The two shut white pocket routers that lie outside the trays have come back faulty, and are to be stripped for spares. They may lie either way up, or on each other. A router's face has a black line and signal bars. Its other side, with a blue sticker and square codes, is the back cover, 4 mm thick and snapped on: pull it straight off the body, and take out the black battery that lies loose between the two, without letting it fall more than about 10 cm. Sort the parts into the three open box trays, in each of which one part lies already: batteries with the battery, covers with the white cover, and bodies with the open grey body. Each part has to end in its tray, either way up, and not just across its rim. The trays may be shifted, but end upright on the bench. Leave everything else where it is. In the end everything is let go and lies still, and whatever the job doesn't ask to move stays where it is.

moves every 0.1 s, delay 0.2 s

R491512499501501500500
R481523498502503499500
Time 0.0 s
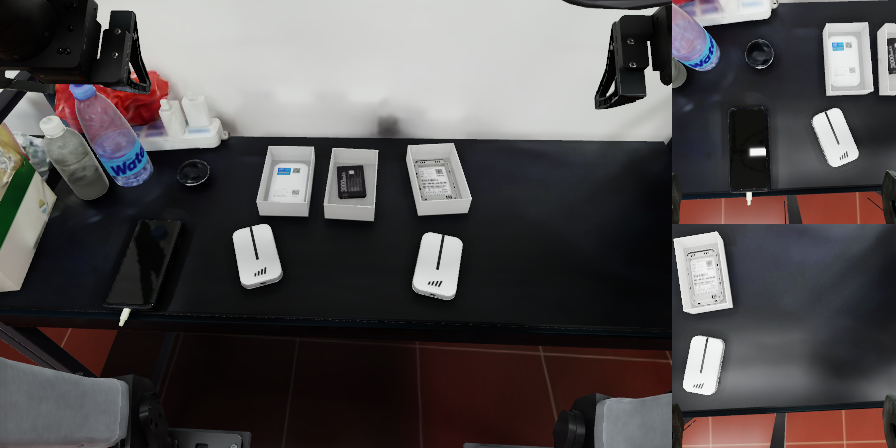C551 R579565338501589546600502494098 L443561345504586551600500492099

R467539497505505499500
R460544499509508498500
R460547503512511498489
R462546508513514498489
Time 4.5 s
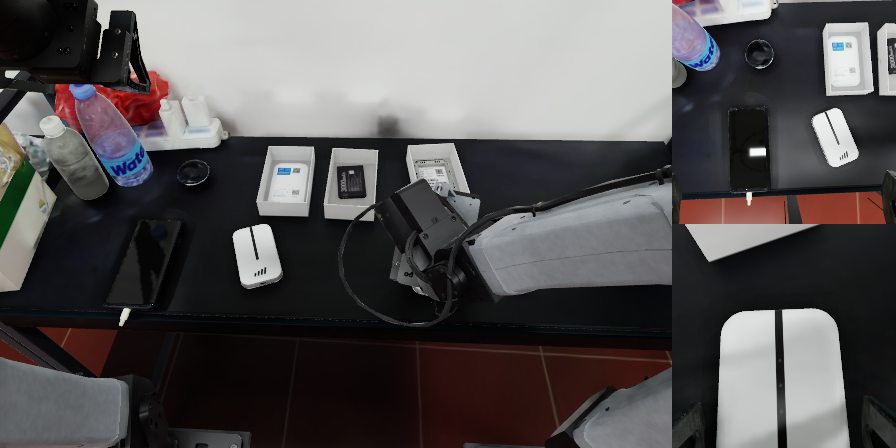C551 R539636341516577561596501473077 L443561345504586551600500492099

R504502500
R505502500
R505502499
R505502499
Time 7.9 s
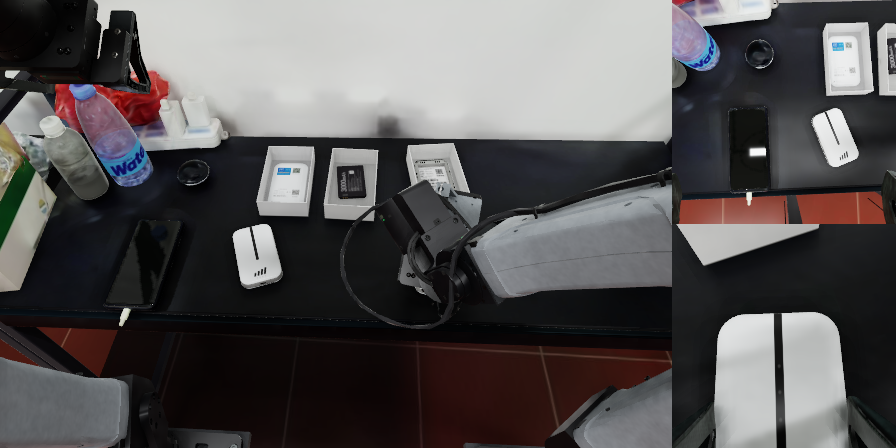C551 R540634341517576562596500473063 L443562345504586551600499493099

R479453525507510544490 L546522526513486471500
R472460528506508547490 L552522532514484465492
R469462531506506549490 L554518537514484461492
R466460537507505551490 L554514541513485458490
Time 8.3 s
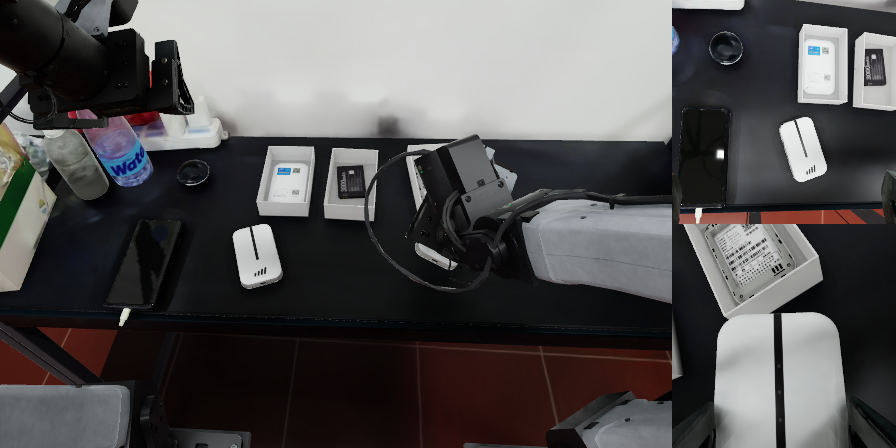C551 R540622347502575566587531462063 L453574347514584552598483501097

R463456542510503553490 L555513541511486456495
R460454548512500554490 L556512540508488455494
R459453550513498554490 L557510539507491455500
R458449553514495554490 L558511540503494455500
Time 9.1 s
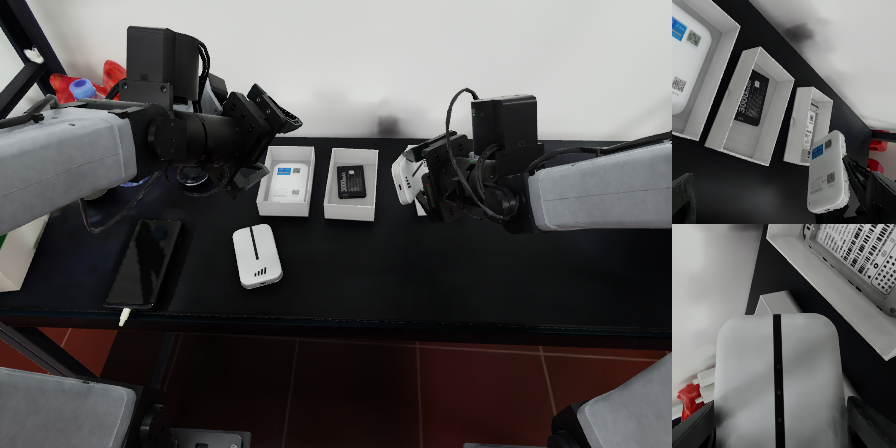C551 R529616369455552572524585453063 L485600364554559560557422525084

R475455523519485532490 L549505525495505462500
R479459512518488522490 L540497519497506469500
R482465508516490515490 L532494513499506474500
R484470505514492509490 L525488509502505482500
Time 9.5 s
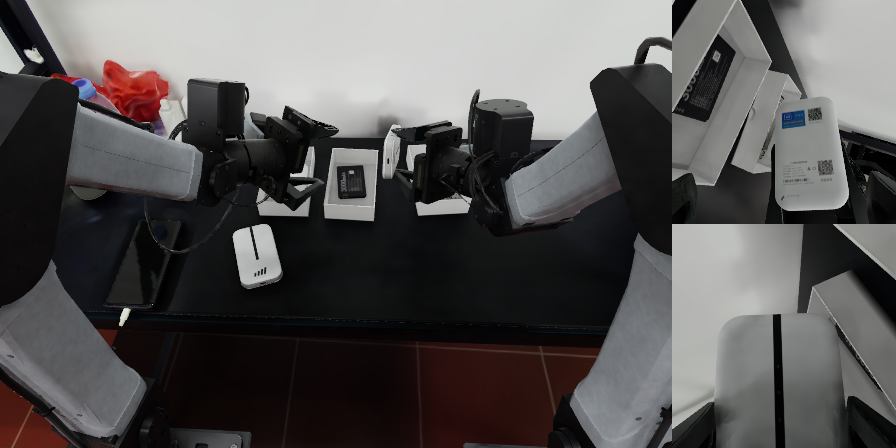C551 R524615379437530572496591459063 L499612372572544554526411537084

R486475504513493506490 L521487507504504489500
R488480503511494505490 L518488505504503493500
R489484502509495504490 L516490505504503495500
R489487499507495504490 L513492506504502497500
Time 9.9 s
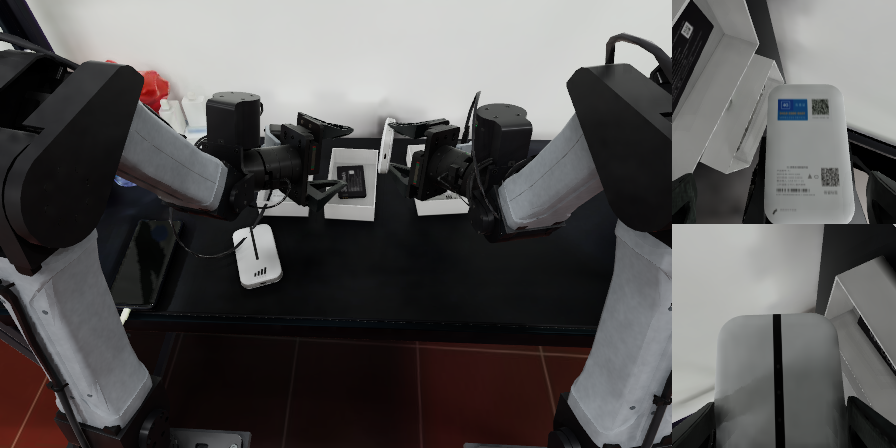C551 R522614381434522572490592463063 L506614374579533551513409539084

R489489497506495503490 L511493507504501498500
R489492495504495503490 L509493507504501498500
R489495494503495502490 L508494508504500498500
R489494494503495502490 L506495508503500499500
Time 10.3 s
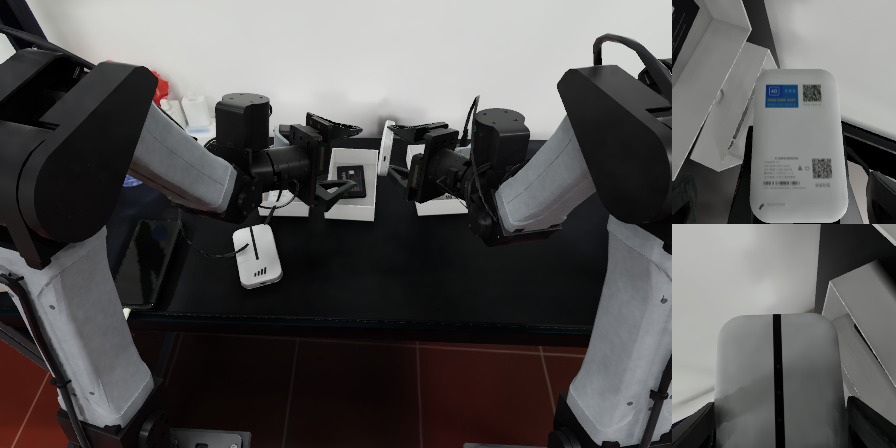C551 R522616381434521572489592463063 L509614374581531550512409539084

R489493494504495502490 L506495507503500499500
R489491494504495502490 L505494507503500499500
R489491495504495502490 L504495507503500499500
R489490495504495502490 L504495507
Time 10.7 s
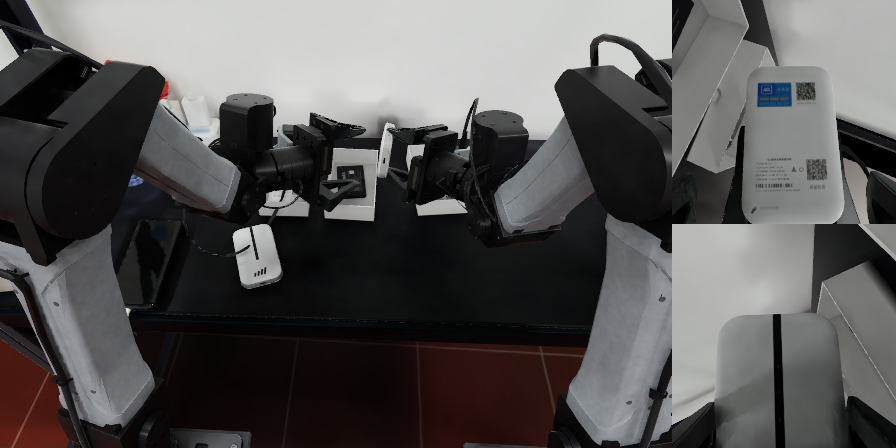C551 R522617381434522572489592462063 L510614375581531550511408538084

R490490495505495502490 L503494507503500499500
R490490495505495502490 L503493507503500499500
R490490495504495502490 L503493506503500499500
R490490495505495502490 L503493506503500499500
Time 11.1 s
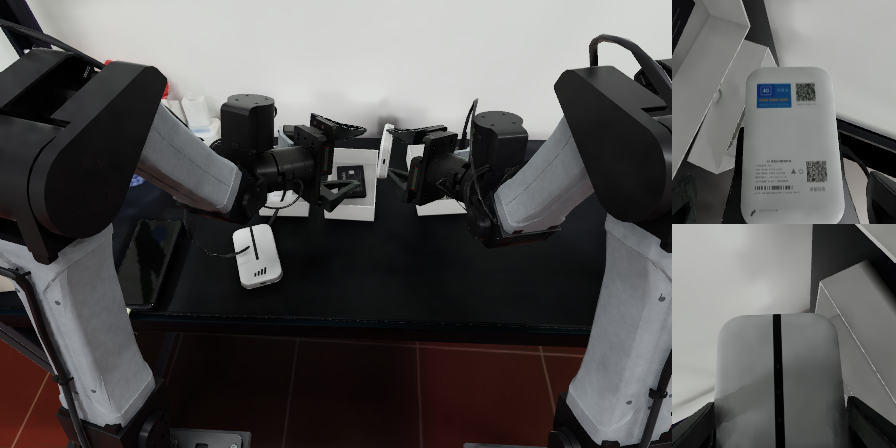C551 R522617381434522572489592462063 L510614375581531550511408538084

R490489495505495502490 L503494506503500499500
R490489495505495502490 L503494506503500499500
R490489495505495502490 L503494506503500499500
R490489495505495502490 L503494506503500499500
R490489495505495502490 L503494506503500499500
R490490496504495502490 L503495505
R492491497503496502490 L502496503
R496494498502498502490 L501498502
R498495499
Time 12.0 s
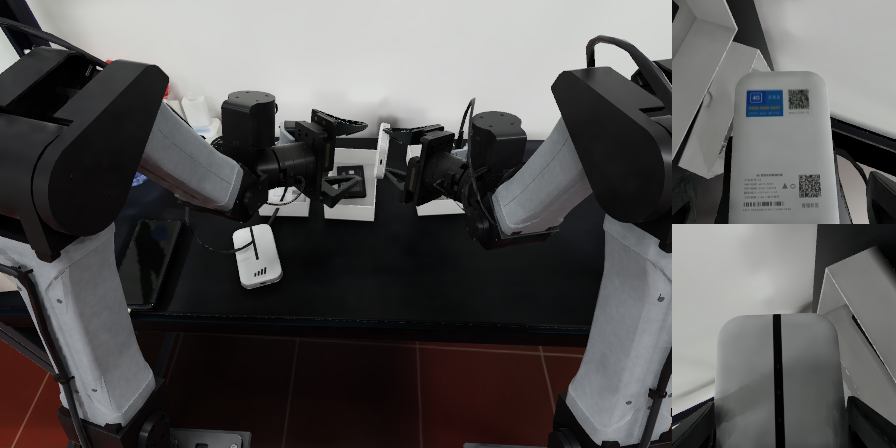C551 R520616380432520570490593464063 L511613376581529550511407536084

R498496500
R499497500
R499498500
R499498500
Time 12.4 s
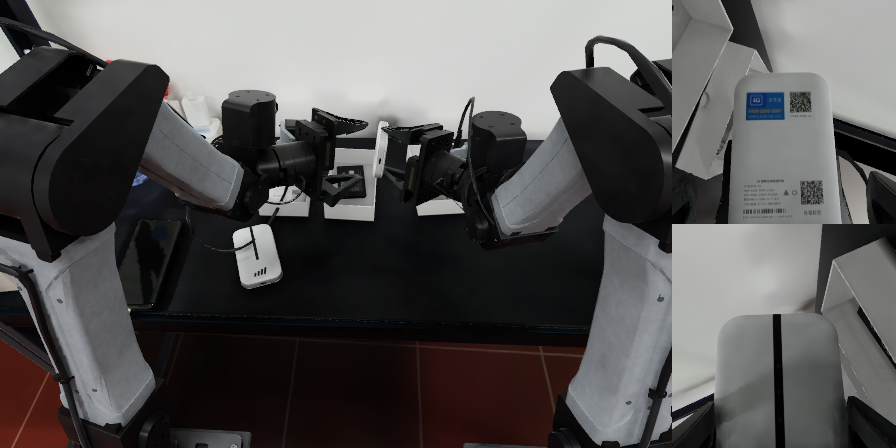C551 R520615380431519570489593465063 L511613376581529551511407536084

R499498500
R499498500
R499498500
R499498500
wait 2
L505501502
L510502504499501501500
L512502505
L511502504499501502500
L507505501
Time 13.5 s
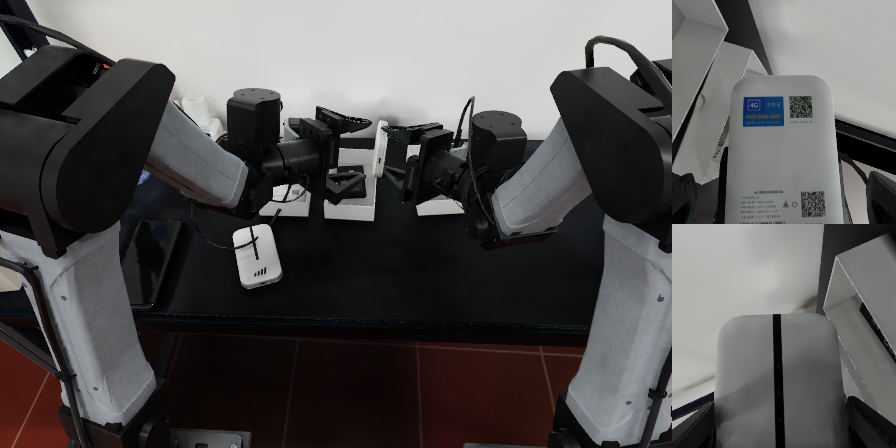C551 R519614380430518570489593465062 L513612377582529550511407535084

L505507499497500502500
L502507498497500502500
L500506498
L499505499
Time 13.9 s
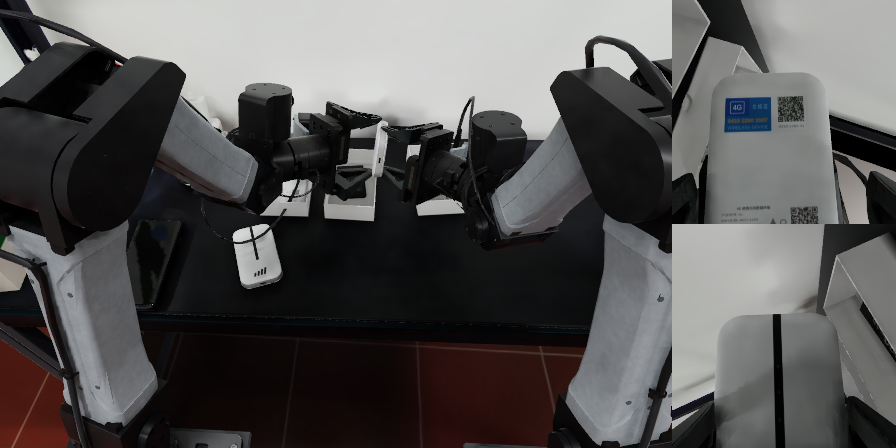C551 R519614380430518570489593465062 L516612378582529550512407535084

L499504499
L499504499
L499504499
L499504499
L499504499
L499504499
L499503499
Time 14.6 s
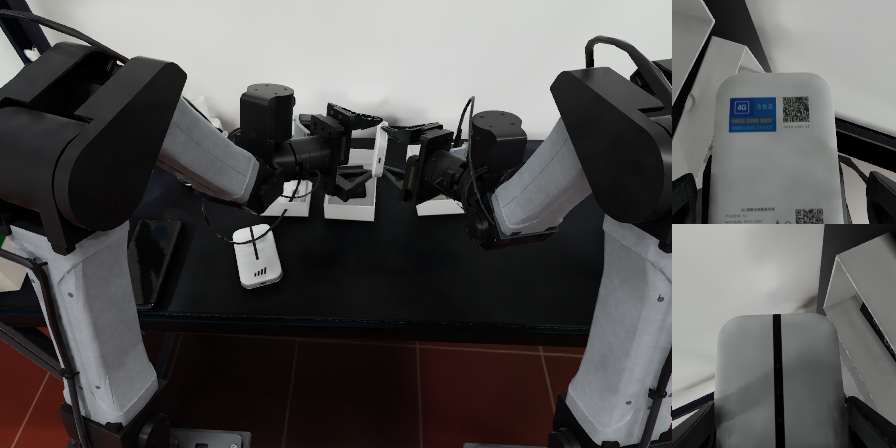C551 R519614380430518570489593465062 L516612378582530550512407535084

L499502499
hold
hold
hold
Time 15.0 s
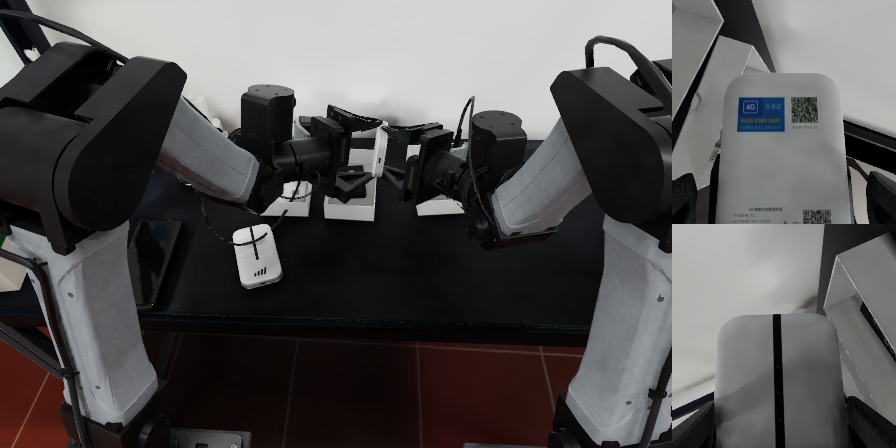C551 R519614380430518570489593465062 L516613378581531549513408537084

hold
L500499500501500500460
L500499500501500500460
L500499500501500500460
L500500499500500500460
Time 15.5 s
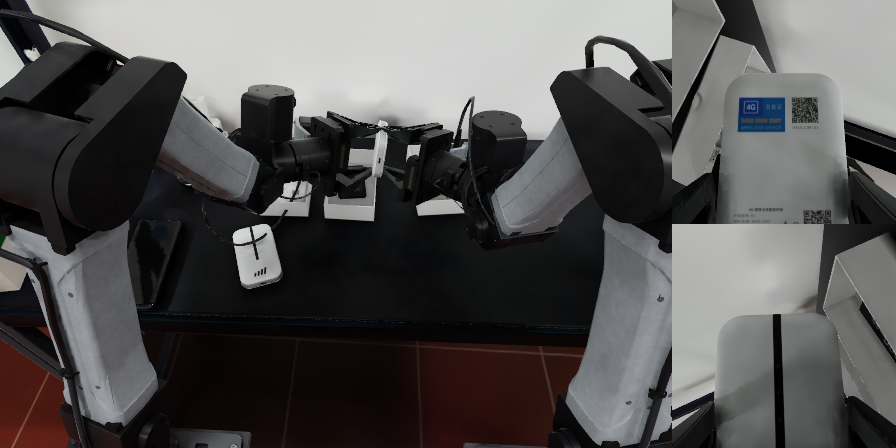C551 R519615380430518569489593465062 L516613378581531549513408537064

L499500500500500500460
L499500499500500500460
L498500500
L498500500
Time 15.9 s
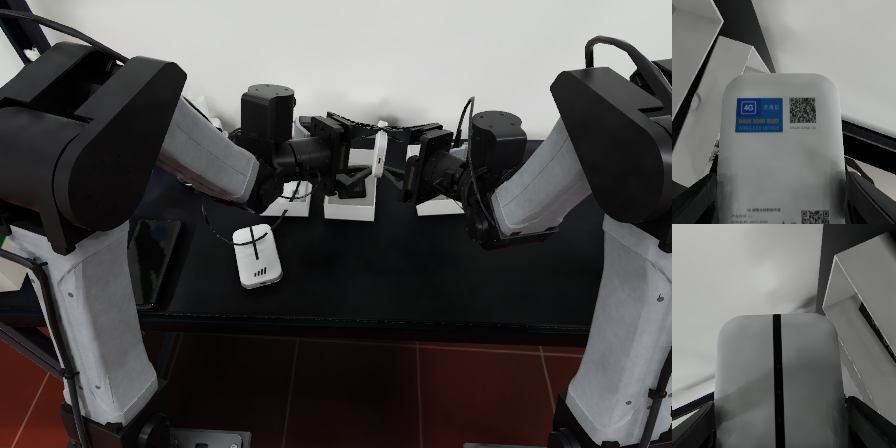C551 R519615380430518569489593464062 L516613378581531549513408537062

L495500500
L494499499
L488498500
L483497500
R499503500502498495490 L475494501
R500507501504497490490 L468491502
R499510502506496482490 L464483503
R498514500507495477490 L469474499
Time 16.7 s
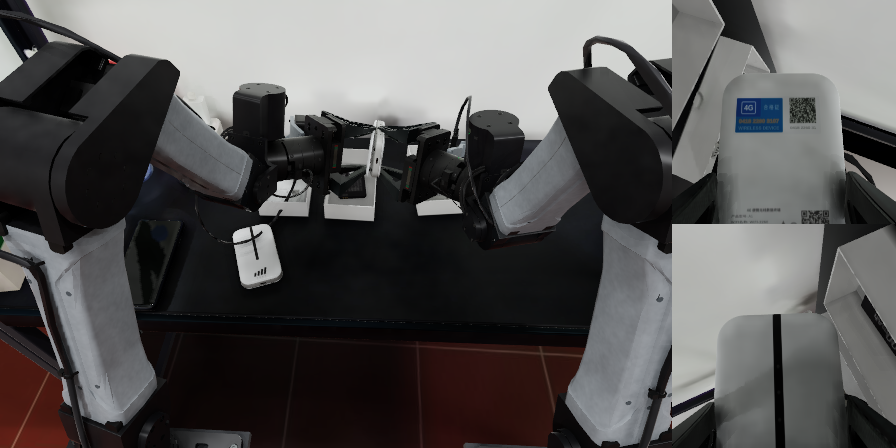C551 R518614380430518569490593466062 L512613379582530548512408537062

R496514498506494473490 L477471493505501511490
R494510496505494471490 L480472491508500522490
R495504497505494470490 L477482490509501533490
R496502497506495470490 L472495490509500539490
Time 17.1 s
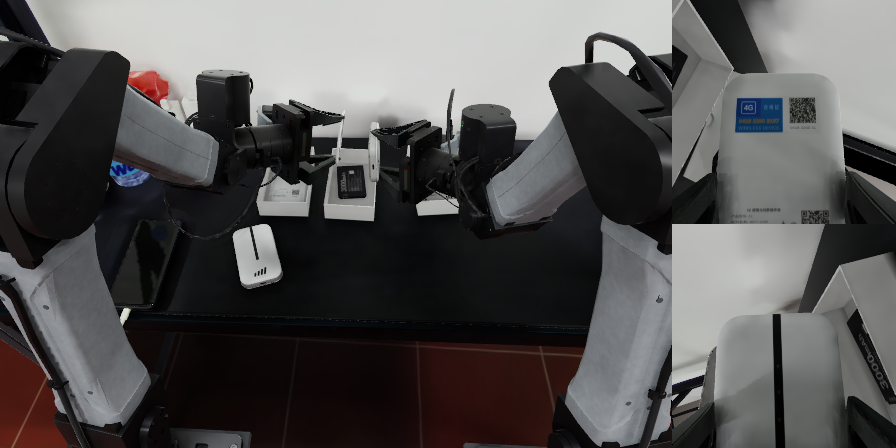C551 R517617381430526566510596473062 L502608380578535552516409538062

R498504496503496470490 L468512488505502543490
R499507494499496469490 L466523485502503544490
R509496492499498465490 L467524485501507545490
R520483490502499461490 L468521485501509545490
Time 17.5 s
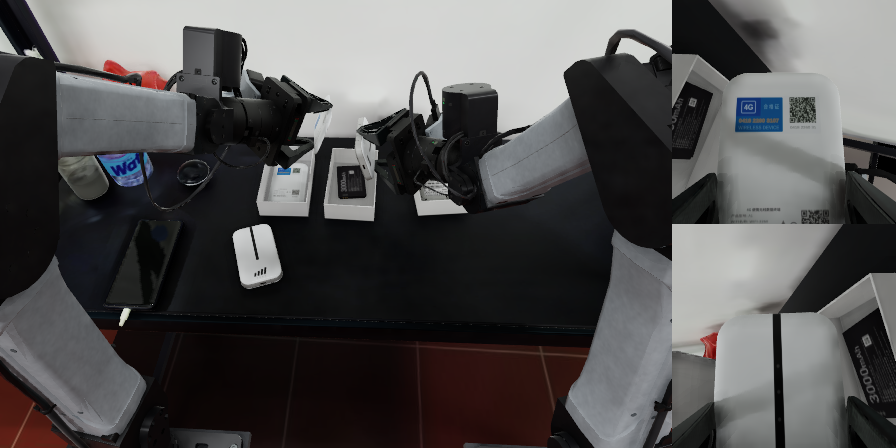C551 R513615382434538565535592482062 L494604380563553557546416528062

R537486486502498457490 L468517486500512544490
R549496483500497455490 L469518487499514543490
R557515480496496453490 L469522489497516543490
R561528477493495452490 L470528490494518543490
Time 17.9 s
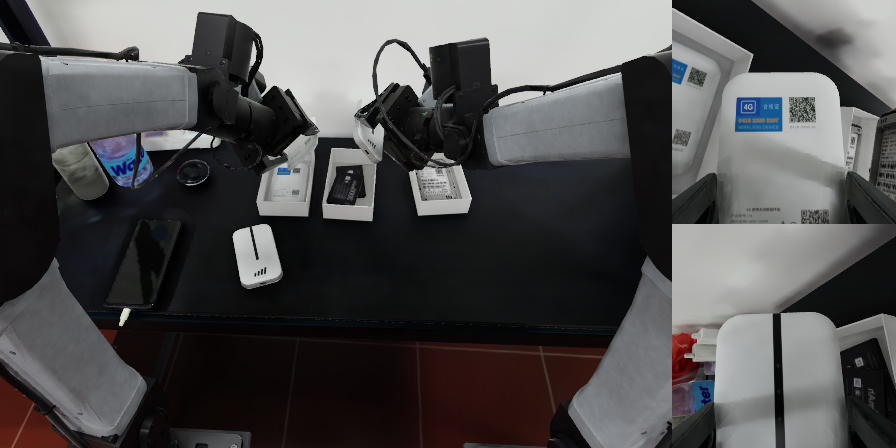C551 R516606383447551568563577491062 L487610378541574553578441522062

R563533479491493453490 L474531492492518540490
R561531481491491454490 L477529494491517536490
R554528487491489458490 L483522496493515529490
R547530490490489461490 L488516498494512524490
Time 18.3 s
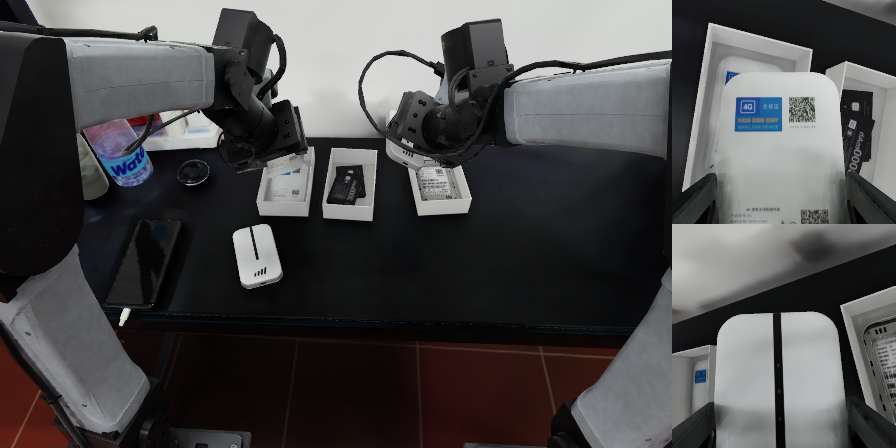C551 R530610380469569565589546494062 L480616377518587545597476508062

R535532493489490467490 L492513499496508516490
R527534493488492472490 L494511502497504510490
R519531493490495481490 L495511502498502506490
R515526494492498487490 L497510502498501504490
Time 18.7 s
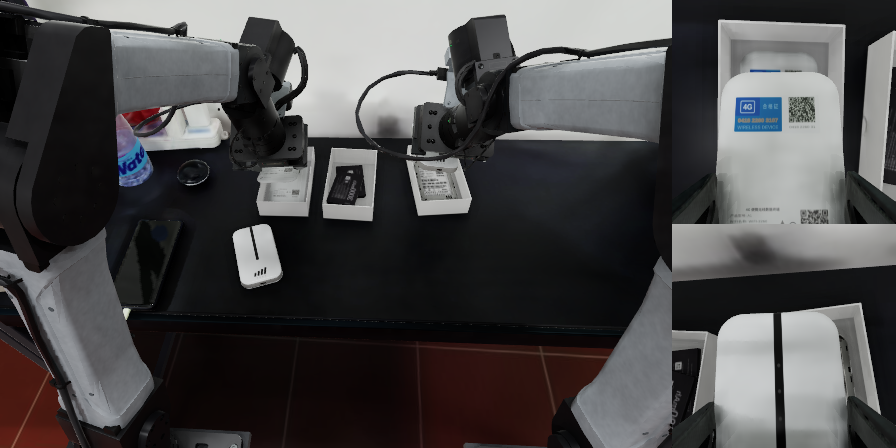C551 R540615381486578562599515503062 L478622378505592539600496497062

R512521495493500492490 L498508502
R510518497494501494490 L499505504
R508515498495501496490 L499504504
R508513497496501496490 L499503505
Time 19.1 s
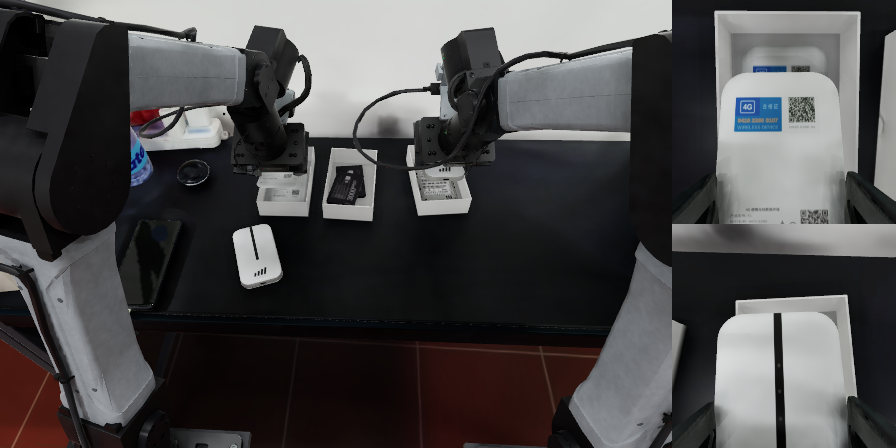C551 R543621382493581558600505506062 L478625378503593537600499496062

R508513496496501497490 L499503504
R508513496496501497490 L499503504
R508513495495501497490 L499502503
R507514494495501497490 L499501502
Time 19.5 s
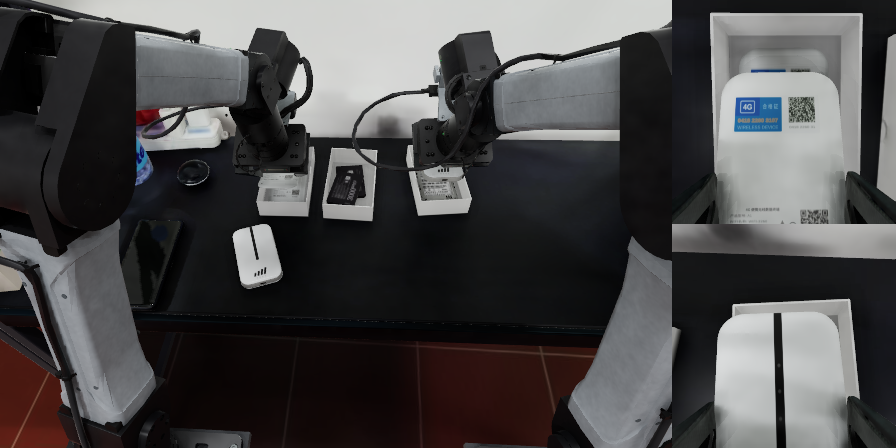C551 R542622383493581558600504506062 L478626379503593537600499495062

R508512494495501497490 L499500502
R508510494495501497490 L498500502
R508510493495501497490 L498500502
R507510493495501497490 L498500502
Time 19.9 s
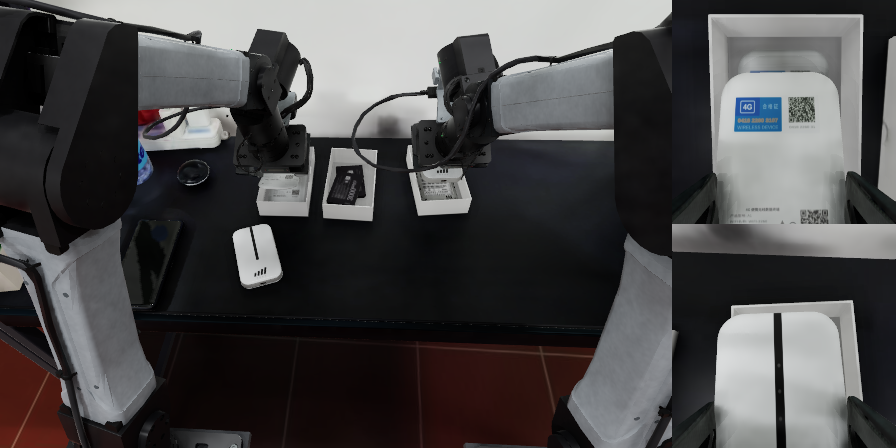C551 R542623384493581558600504507062 L478626379503593537600499495062

R507510492495501497490 L499500501
R508510492495501497490
R508510492495501497490
R508510492495501497490
R508510492494501497490
R508510492494501497490
R507510492494501497490
R506510491495501497490
R507509491495501497490
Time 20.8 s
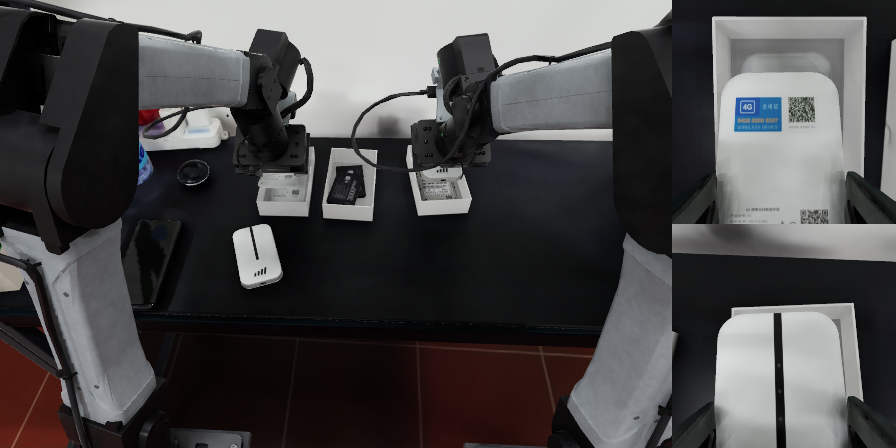C551 R542623384493581559600504507062 L478626379502593537600500496062

R507509491495501497490
R508511492494501497490 L503501505501500500490
R508512492494500497490 L506503509502500500490
R507510494494500497490 L505504509
R506507495494500497490 L503505506
R506506495495501497490 L501502503501500499514
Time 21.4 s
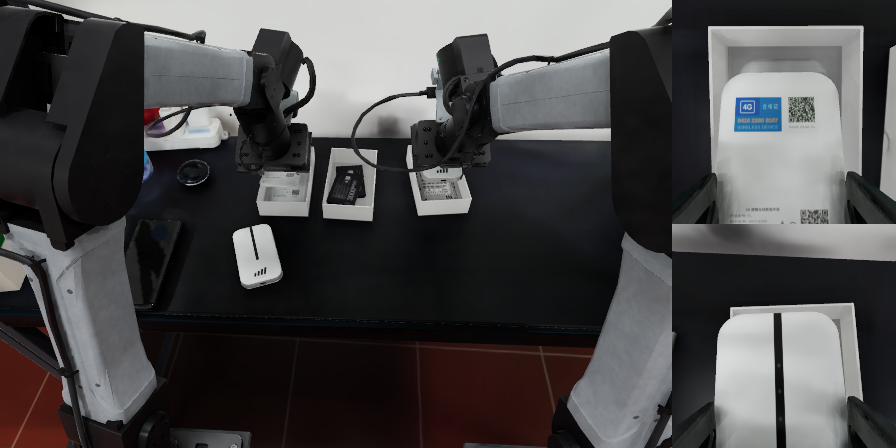C551 R542624384493581558600503507062 L479627381501592538600500495062

R506506493495501498490 L500500502501500499505
R507509491494501497490
R507510491494501497490
R507510491494501498490 L500492501502500499500
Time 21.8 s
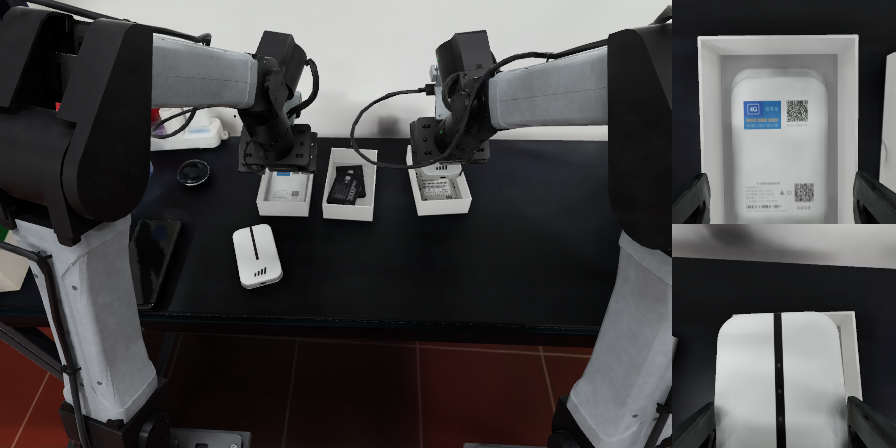C551 R542623386493581558600503508062 L479628382502592539600500495069

R506509491495501498490 L500484502504500498500
R506509491495501498490 L501478500505494488500
R506509491495501498490 L501471499507488477500
R506509491495501498490 L504466496507484467500
R506509491495501498490 L504467493506482462500
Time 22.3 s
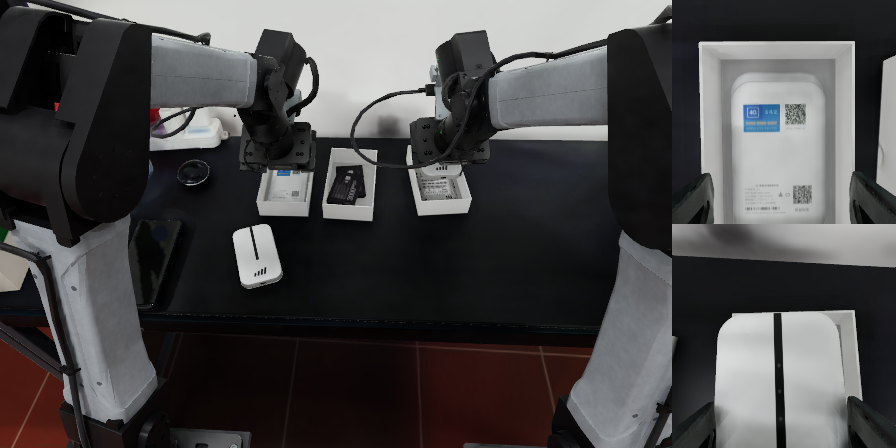C551 R542623385493581558600503508062 L480626383504591541600497496067

R506509492495501498490 L509470492505482459500
R506508493495501498490 L514472490503484457500
R505506495497501498490 L517472488502486455500
R503505496 L517470488502488454500
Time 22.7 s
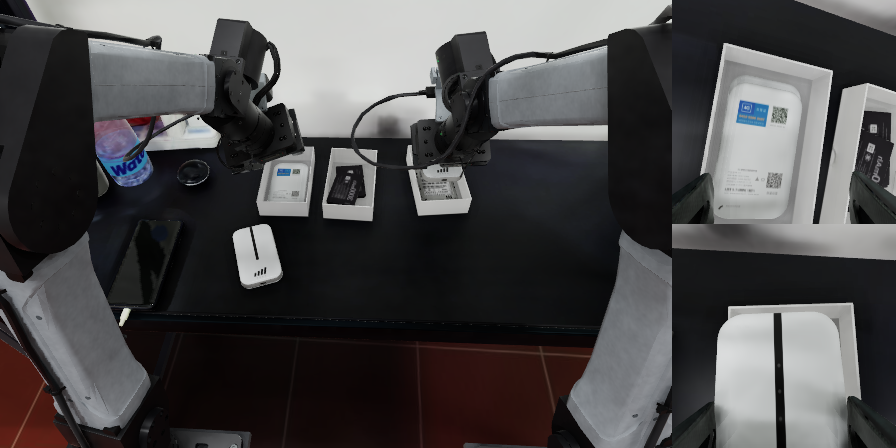C551 R543624384494582556600502507062 L479619381523584549593467514067

R502503498 L518470487501490453507
R502503498 L519470486500492452507
R502503498 L521471485499495452511
R501503498 L521470483498498452507
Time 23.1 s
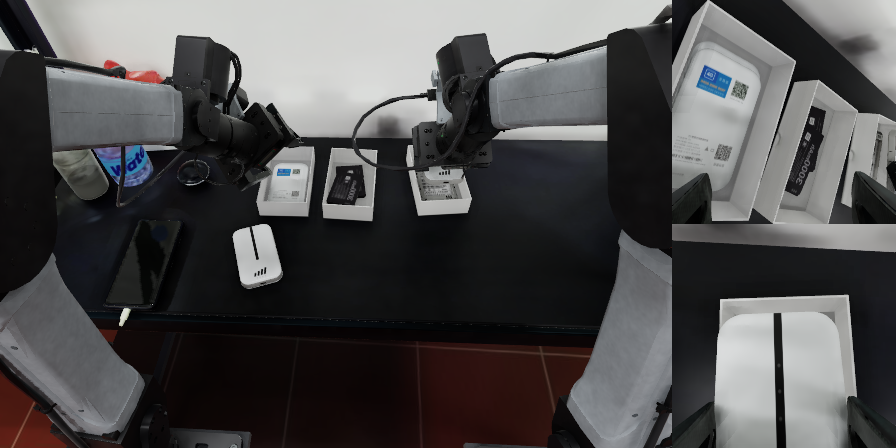C551 R543625384495583555600501507062 L481615377546571554570434527071

R501503498 L520470483498501455506
R501503498 L519469483498504458500
R501503498 L516470486499506465500
R501503498 L514474487500507471500
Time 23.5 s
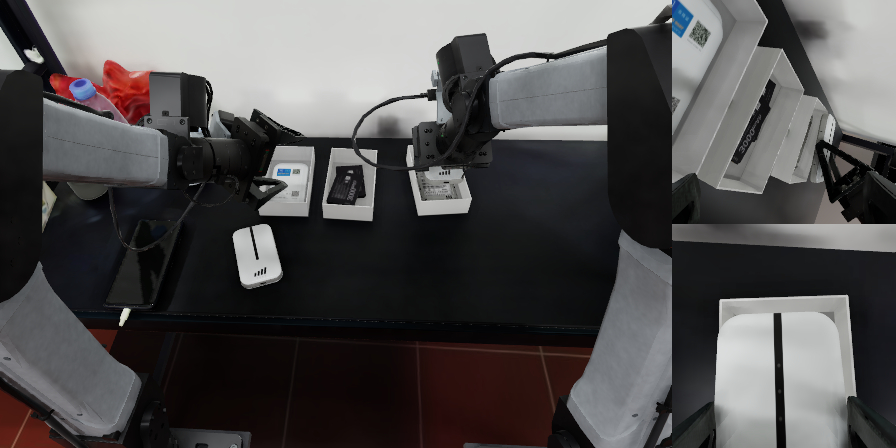C551 R543625384495583556600501507062 L485613372567550555535414536081

R501503498 L510485491500506480500
R501503498 L507498493500505488500
R501503498 L504503495500504493500
R501502498 L502505496500503495500
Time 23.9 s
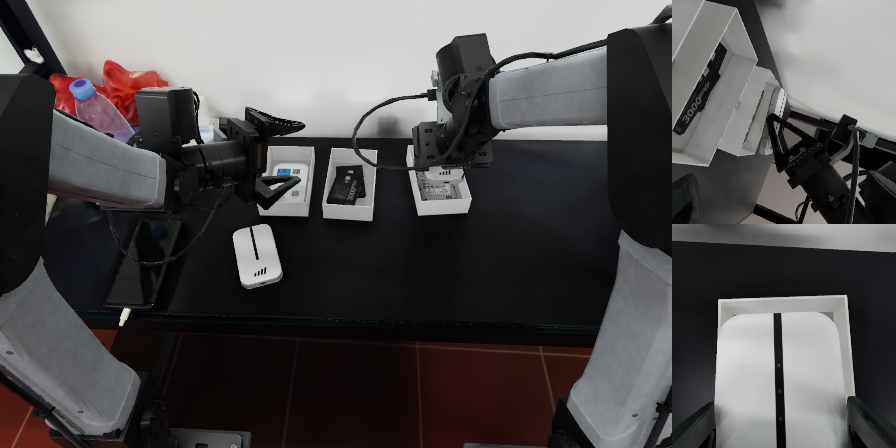C551 R544625384496583556600501506062 L488608371578533553514408536082

R501502498 L502505495500503496500
R501502498 L501505494500502496500
R500501498 L501505493500502497500
R500501498 L501504493499502497500
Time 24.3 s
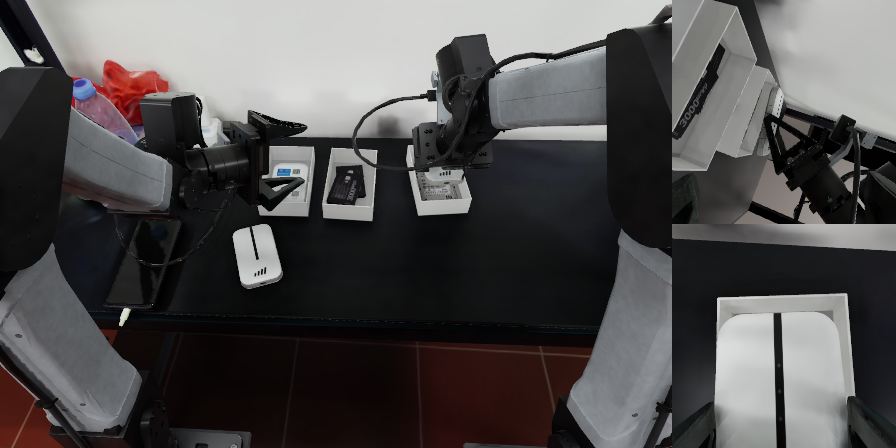C551 R544625384496583555600501507062 L489610372580531552512407536082

R500501498 L501504494499503497500
R500501498 L501504494499503497500
R500501498 L501503493499503497500
R500501498 L501500493500502497500
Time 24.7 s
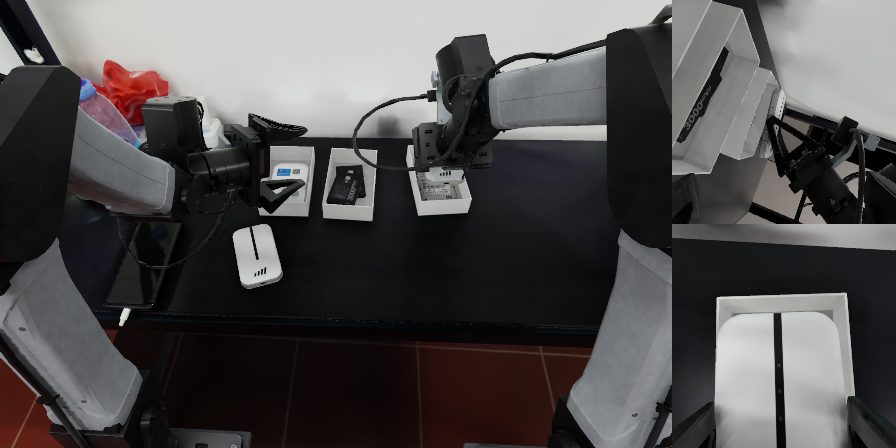C551 R544625384496583555600501507062 L489611372580530552512407536082

L500498493500502497500
L500499493500502498500
L500500492499502498500
L500500492499502498500
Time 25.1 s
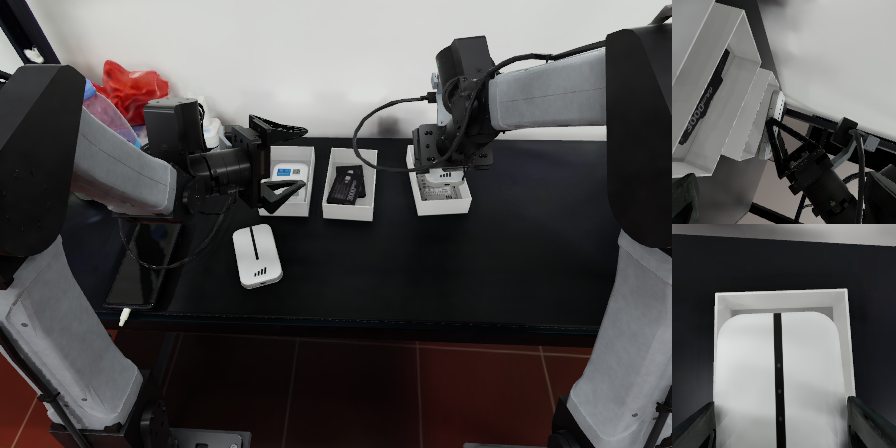C551 R544625383496584555600501507062 L489612372580530552511407535082

L500500492499502498500
L500500492499502498500
L500500492499502498500
L500499493499502498500
L501497495
L501496498
L501496499
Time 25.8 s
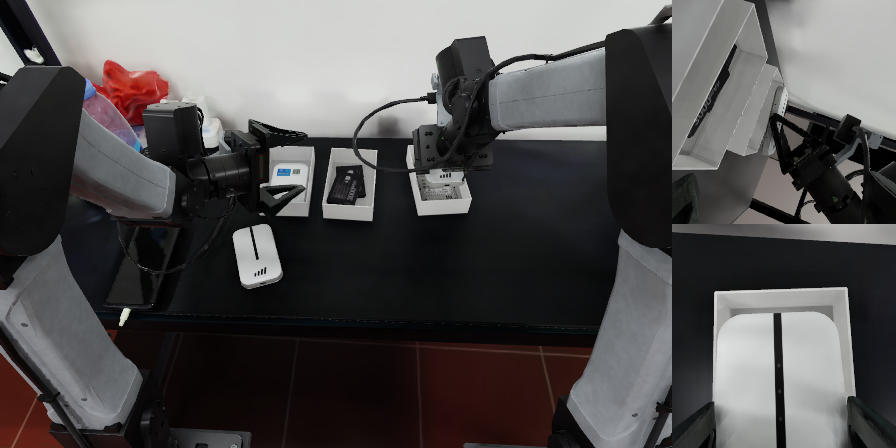C551 R544626383496584554600501507062 L489613371581530551511408537082

L501496499
L500496499
L500496499
L500496499
L501496499
L500496499
L500496499
L500496499
L500497500
R501502502 L493487499
R501505503 L485478499
R501507504 L466474498
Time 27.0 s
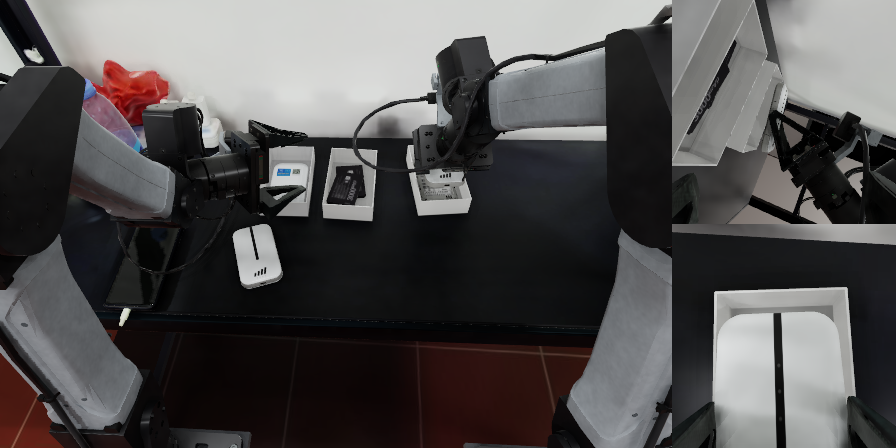C551 R544626383496584554600501507062 L488612370581529550510408537082

R501508505 L452474498
R500507505500500501514 L442482497
R501508504500500500505 L442490492500505500500
R500508503 L450496488499506500500
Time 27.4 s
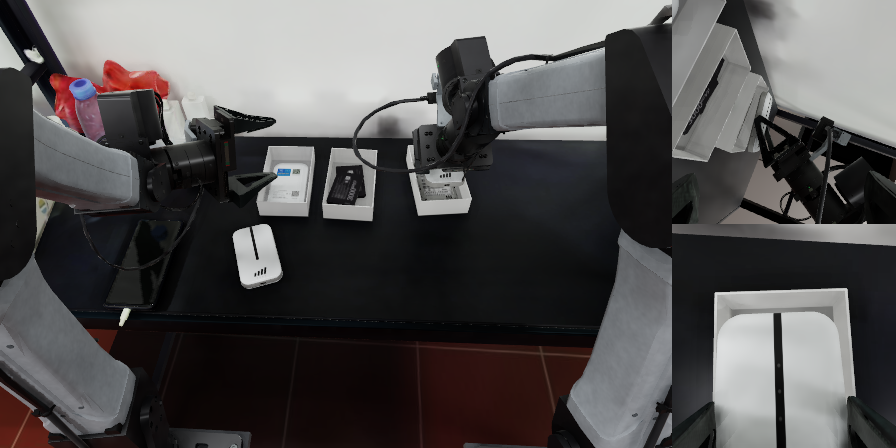C551 R544625383496584555600501507062 L475605371579528555508407536082

R500508503 L457499486499507499500
R500501503501500501500 L469505487497508498500
R500493504503500501500 L478507487496507498500
R485480492502498501500 L492510489497507497500
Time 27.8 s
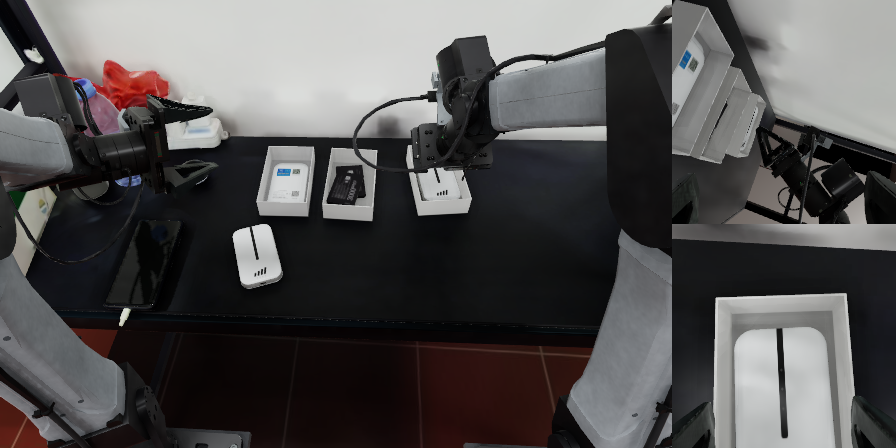C551 R544625384496583556600501507067 L455601372578528556509406533082

R469467479502496501500 L502512491498506497500
R451465467501495500505 L506512495498505497500
R437472459501494500505 L505511499499503498500
R436490455499495500509 L505509500499502498500
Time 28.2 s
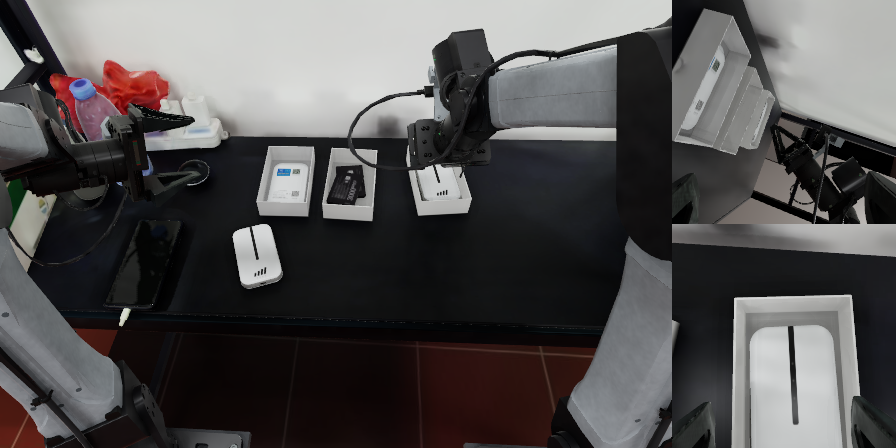C551 R539619381494582558600501509068 L450604370580529553510407535082

R441503453497497499506 L504508501499502498500
R444506456498498499508 L504509500498502498500
R443503459500499499506 L504510499497502497500
R441502461502500500500 L504509499498502497500
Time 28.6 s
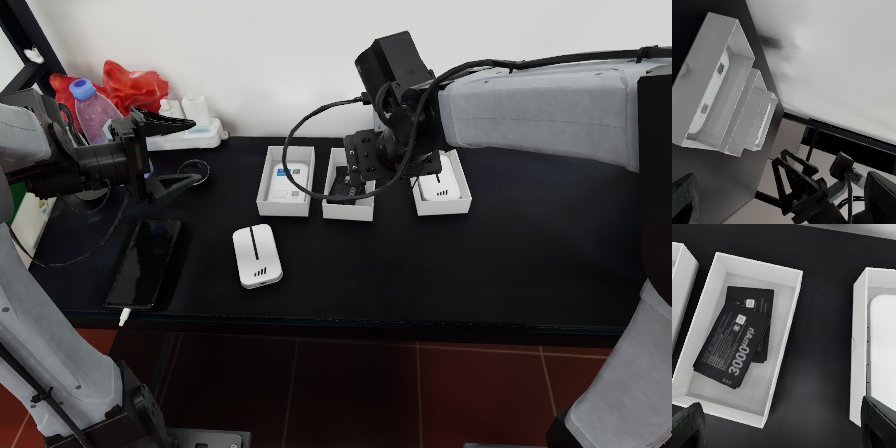C551 R516614368488581557598501520078 L450606370580529553511407534082

R441503463503500500500 L504508500499502498500
R440507466503500500500 L504507499499502498500
R440512469503501500500 L505506498498502497500
R443515474503501501500 L505505498498502497500
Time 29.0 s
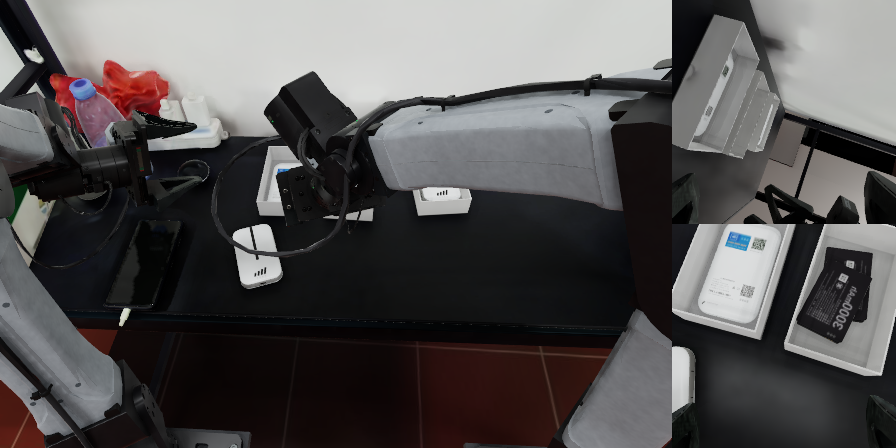C551 R495615353483580558596500527082 L450607371580529553511407534082

R448516478503502501500 L505505497498502497500
R461517488503502501500 L505506497497502497500
R469517497504503502500 L505506497497502497500
R482516504503503501500 L505506497497502497500
